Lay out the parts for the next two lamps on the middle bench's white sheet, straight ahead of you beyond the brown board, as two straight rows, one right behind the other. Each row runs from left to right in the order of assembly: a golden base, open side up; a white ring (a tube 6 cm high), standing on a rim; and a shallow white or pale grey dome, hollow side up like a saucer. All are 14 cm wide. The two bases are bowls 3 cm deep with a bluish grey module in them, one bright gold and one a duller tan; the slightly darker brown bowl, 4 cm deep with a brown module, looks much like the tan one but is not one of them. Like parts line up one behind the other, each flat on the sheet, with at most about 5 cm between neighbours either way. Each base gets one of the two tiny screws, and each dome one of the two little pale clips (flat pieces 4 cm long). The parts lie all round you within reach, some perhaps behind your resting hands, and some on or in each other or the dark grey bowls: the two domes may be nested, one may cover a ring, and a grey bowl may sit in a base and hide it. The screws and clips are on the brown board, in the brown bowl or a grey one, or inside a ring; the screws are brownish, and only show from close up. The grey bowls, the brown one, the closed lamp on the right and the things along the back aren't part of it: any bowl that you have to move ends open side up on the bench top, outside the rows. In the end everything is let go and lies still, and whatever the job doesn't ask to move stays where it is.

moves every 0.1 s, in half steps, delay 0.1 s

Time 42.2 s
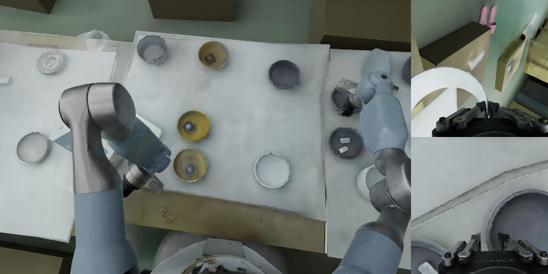C572 R627777362508599515551483584027e606675267 L396743256428539442499417444005e439623304

R494502500
R494502500
R496502499
hold
hold
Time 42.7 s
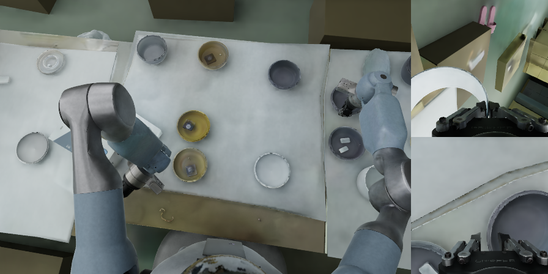C572 R627777363508599514551484585027e606675267 L396743256428539442499417444005e439623304

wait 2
R502472493 L521500507500500492496
R502442487 L539500515502498482496
R506432492 L546500519503498480496
R503454472501502501500 L545498518502498482496
R505474445499504501500 L549500516503498480496
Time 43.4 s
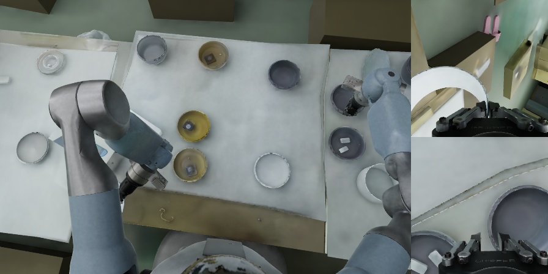C572 R627768359507599514552484584027e613672262 L402743258433547442491418444005e437618303

R512486432497504503500 L548498518504498482496
R504490435497502503500 L548498518503498480496
R504492432497504503500 L549500519502498479496
R505494434497504503500 L548500518503500480496
R508492434497504503500 L548500518504500482496
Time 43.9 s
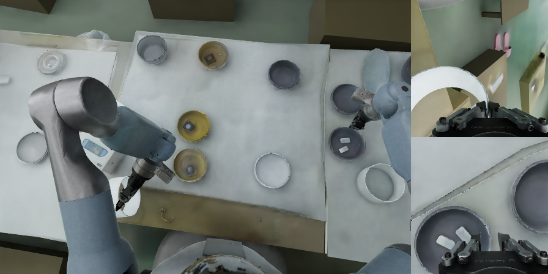C572 R630765342506599511557488581027e624670247 L414742262443558442478421443005e432612300

R507492432497504503500 L551498518503498480496
R509492432499504501500 L548498518503498480496e469488488
R508492434499504501500 L548498520503498480496e468490487
R508492431497504503500e522490439 L549498519502498479496
R509494432497506503500e519490442 L548500520502498482496
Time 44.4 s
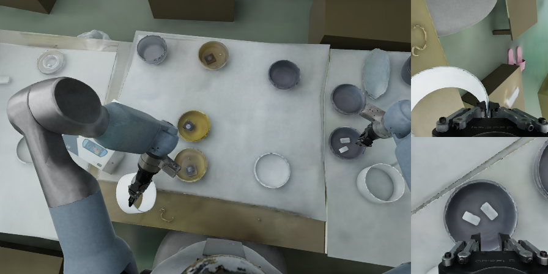C572 R632763325504600508561491579027e632666232 L425742265455568442466427441005e426608297

R509496432497506500500 L548500520503498483496
R509494429497504500500 L551498521503500480496
R508494434497504503500 L548498520505498479496
R512496432497506503500 L548500520503498480496
R511496431499506501500 L549500519503498480496
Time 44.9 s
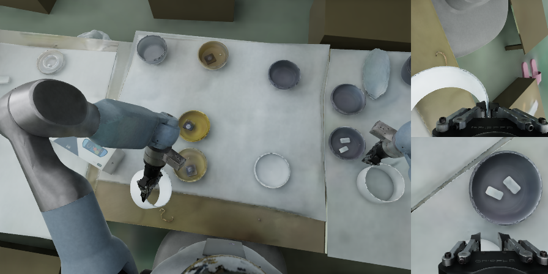C572 R635762308502600505565495576027e636661218 L437742269468575442455434439005e421606295

R512498432497504500500 L548500520504498482496
R511498431496504501500 L548500520504498482496
R509500429497506503500 L551502521503498480496
R514500431 L548502520503498480496
R511500431497504500505 L546506519503498480496
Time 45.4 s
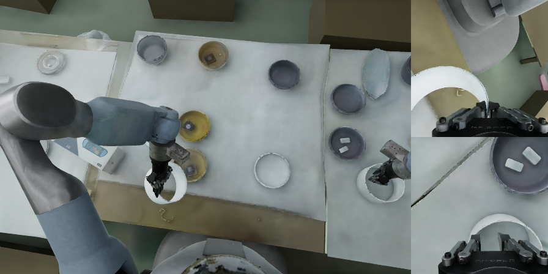C572 R637761290500600503570498572027e639651205 L449742273482581444446444437005e417607293

R510502427496506501505 L549508519503498480496
R511502428496504501500 L546506519502498482496
R508502456 L555510522503498477496e476528501
R503502486 L565516524503498475496e473536501
L568520524503498472496
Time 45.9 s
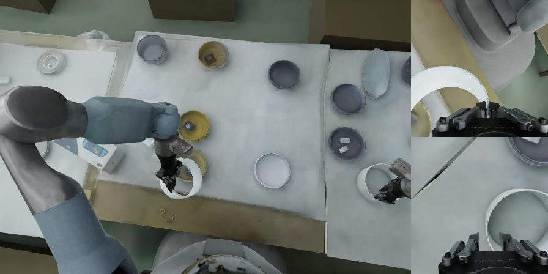C572 R640761277499600501572500569032e639641198 L461745277498583445437456436005e412611293

L568520526503498472496
L563522528503498475496
L565522526503498475496
L565522524505496473496
L563524525505496473496
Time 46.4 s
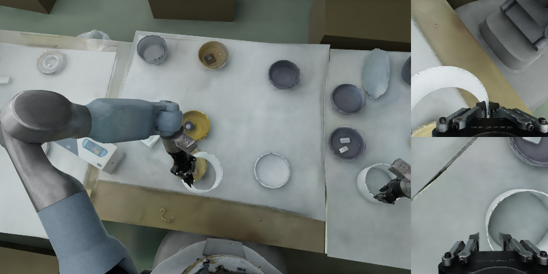C572 R639761277499600501572500570032e639641198 L478750283519583447430474434005e410621295

L563524525503498475496
L565524526503498475496
L563524525503498475496e497556508
L562526526503498475496e498558507
L556534523502496476496
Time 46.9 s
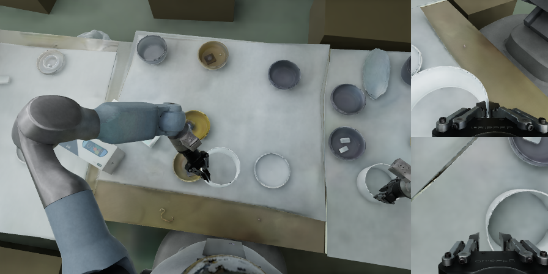C572 R639761277499600501572500570032e639641198 L494756288539577450427492432005e410632297

L544538519502498482496
L527530513502498490496
L514528512
L507528507
L504526504
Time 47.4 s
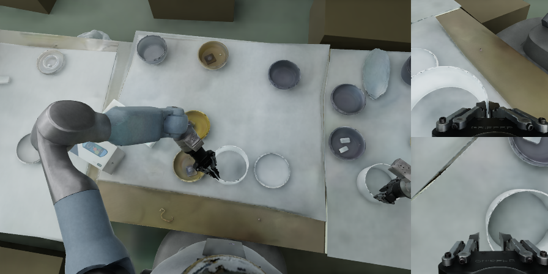C572 R640761277499600501572500570032e639641198 L501764291548573451428501431005e412642299

L504522504
L503518506
L501514504
L501506504
L503506503
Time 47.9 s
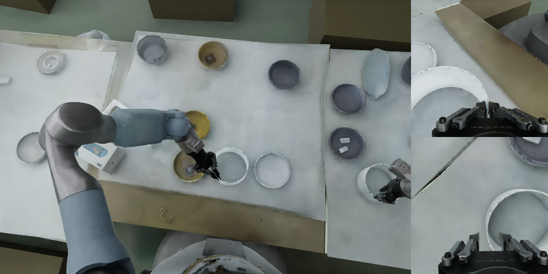C572 R640761277499600501572500570032e639641198 L501769291548573451428501431005e414646300

L504510504
L501512504
L501508504
L501504504
L501504504
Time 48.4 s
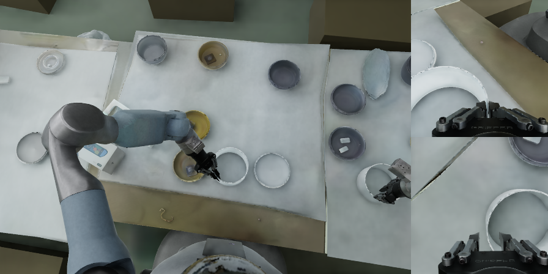C572 R640761277499600501572500570032e639641198 L502771291548573451428501431005e414647300

L501504504501500499524
L500502503501500499524
L500500503501500499519
L500500503501500499506
hold
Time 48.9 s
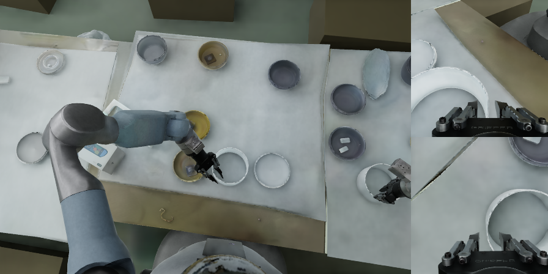C572 R640761277499600501572500570032e639641198 L502772291549573451428502431027e414647300

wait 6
R499514499 L504470496
R499528499 L507440493501500501500
R496530496 L510434496
R499528496 L530460476506500506500
R500530497 L544484457510498513500
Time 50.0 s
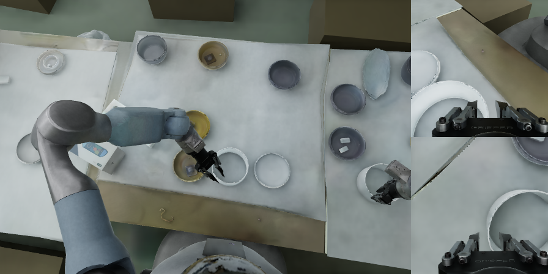C572 R639766276499600501572500570032e639643199 L504763290548574453429502430028e412641299

R499528496 L546486447508500511500
R500522497 L545496448508500509500
R501516499 L549510450510498510500
R501514499 L546512447508498511500
R501508499500500500468 L545514448507498510495e541516513
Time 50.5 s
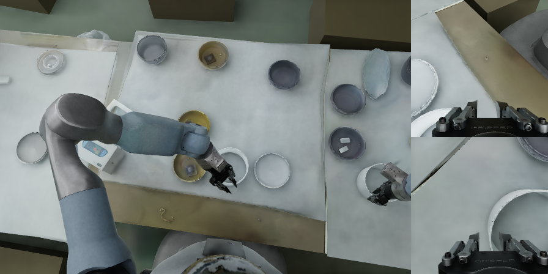C572 R639772276499600501572500570032e639646201 L515763279541583462430501428028e420638302

R501502499500500500468 L546520447508498511495e546524513
R500500500500500500479 L545518448507498510500
L545518448508500509500
L545522451510498510500
L545520448507498510500
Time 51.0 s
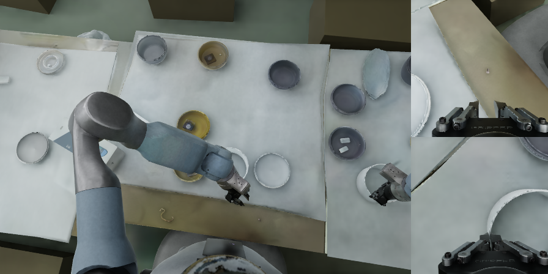C572 R639773276499600501572500570004e639646201 L527769268534589471433501426024e433643305

L542526451507498510500e562546504
L543532455508498511500e568548501
L539528457507498510500
R501480501 L523514478
R501464501 L506504494
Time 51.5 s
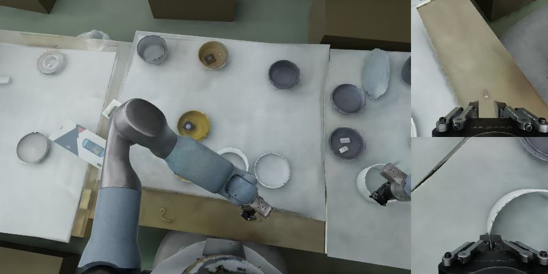C572 R639772276499600500572500570004e639646201 L537775257527594478434501425024e449652306

R504458504 L499502504e513484502
R501466504 Le513482502
R500474503 L496502504
R501476504 L496502501
R503480503 L496502501
